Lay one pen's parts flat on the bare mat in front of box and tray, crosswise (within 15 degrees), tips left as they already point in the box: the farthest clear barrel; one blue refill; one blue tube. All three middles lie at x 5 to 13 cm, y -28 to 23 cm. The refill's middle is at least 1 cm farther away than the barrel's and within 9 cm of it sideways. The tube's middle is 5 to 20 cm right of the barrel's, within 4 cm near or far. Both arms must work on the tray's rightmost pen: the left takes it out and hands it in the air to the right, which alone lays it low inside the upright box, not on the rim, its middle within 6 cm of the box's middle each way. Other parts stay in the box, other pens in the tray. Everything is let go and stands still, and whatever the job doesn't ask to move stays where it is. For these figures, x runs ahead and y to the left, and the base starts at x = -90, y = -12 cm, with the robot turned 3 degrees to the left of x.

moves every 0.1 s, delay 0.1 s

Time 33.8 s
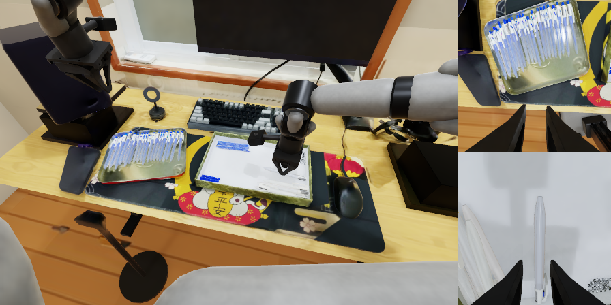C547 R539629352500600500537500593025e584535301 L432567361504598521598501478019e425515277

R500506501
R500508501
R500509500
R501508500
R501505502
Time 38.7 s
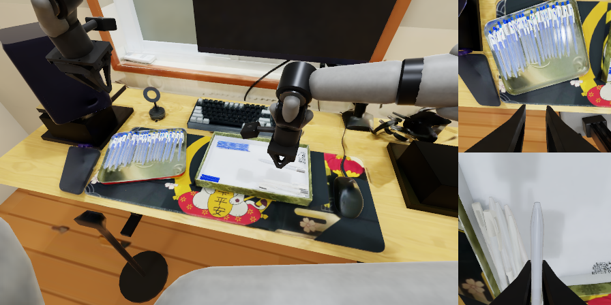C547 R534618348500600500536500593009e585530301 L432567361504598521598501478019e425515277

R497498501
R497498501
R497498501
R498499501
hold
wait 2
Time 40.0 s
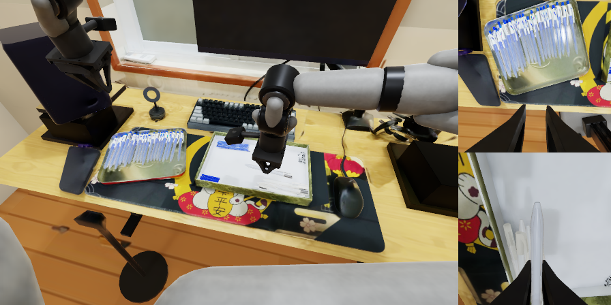C547 R521618340499600499533501594009e580535303 L432567361504598521598501478019e425515277

R471498484
R469498484501497500500
R469501480499497501500e479501506
R469501479499497500500e476494506
R470498484501497500500
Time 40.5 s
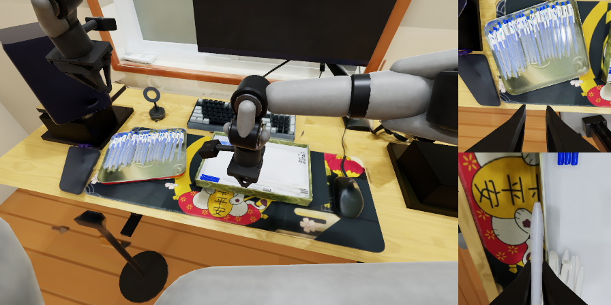C547 R509618331500600499530501596009e572537306 L432567361504598521598501478019e425515277

R468502486502497500500
R471509484501497500500
R474513483e473492502
R484516490e479489501
R494515500
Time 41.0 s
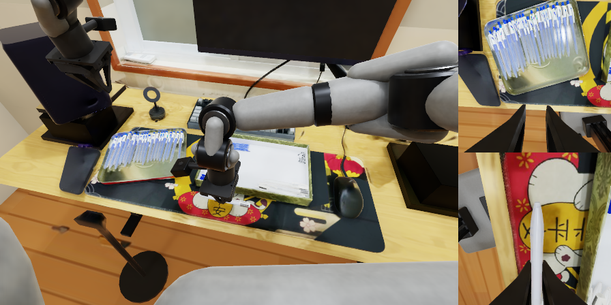C547 R495622322499600499525501597009e561537307 L432567361504598521598501478019e425515277

R498515503
R502516500e491494499
R499513498e489489499
R498505502
R497503502
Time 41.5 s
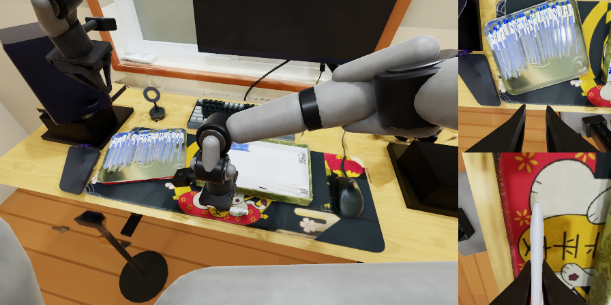C547 R495629323500600501525499597009e556535307 L432567361504598521598501478019e425515277

R500507500
R501509500e491490498
R501509500e489488498
R500503502
R498500503
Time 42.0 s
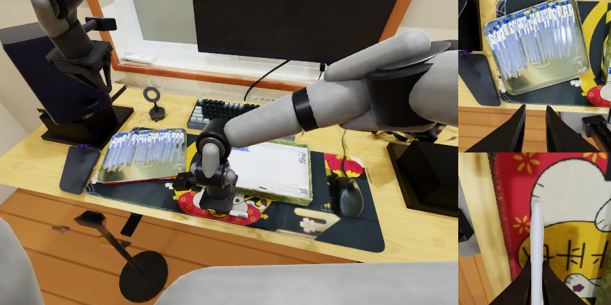C547 R494632323500600501525499597009e553534307 L432567361504598521598501478019e425515277

hold
hold
hold
R501500501499500500510
R501500500499499500510
R501500501500499500507
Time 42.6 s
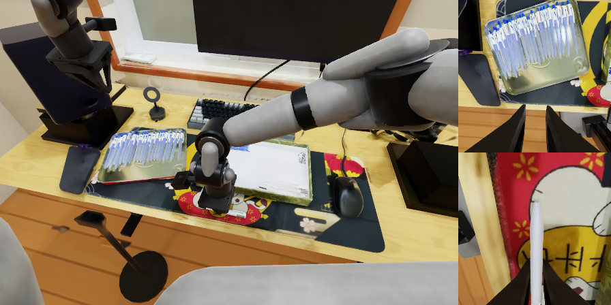C547 R494633323499600499525501597017e553533307 L432567361504598521598501478019e425515277

hold
hold
hold
R499488500
R499477500
R504463508
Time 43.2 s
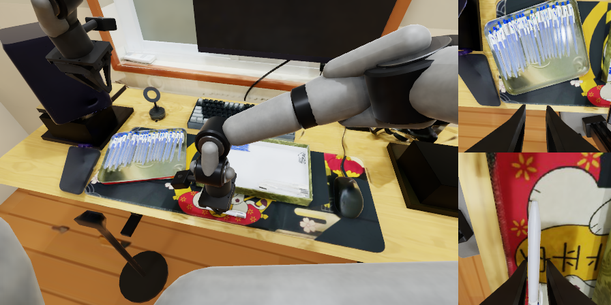C547 R494631323499600500524500597018e553531306 L432567361504598521598501478019e425515277

R512457518e507462493
R519471529e507471494
R520487535502499499500
R521499534
R515499522
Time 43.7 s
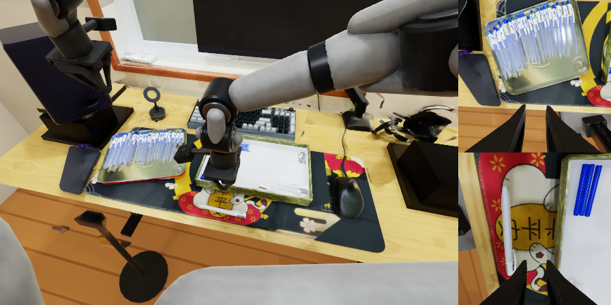C547 R499619334499600500522500598018e555520304 L432567361504598521598501478019e425515277

R514499522500500500500
R515499526
R520499536501499500500
R513498523
R513499520
